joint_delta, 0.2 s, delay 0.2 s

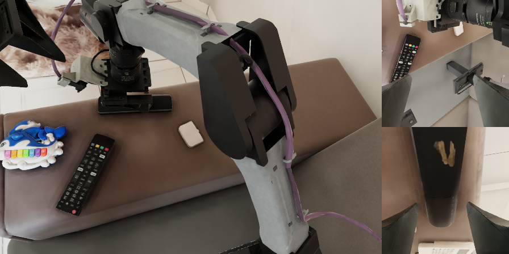R joints 25 133 111 -65 -2 -56, 410 -66 36, 2 5 -100, 99 -15 1, 63. L joints -4 106 109 -73 37 -10, 362 95 246, 22 -62 -75, -9 -78 62, 82. Camera 68 5 578, 39 -26 -88, -30 -94 15

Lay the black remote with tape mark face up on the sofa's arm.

R512537519495528522501 L500500500500500500501
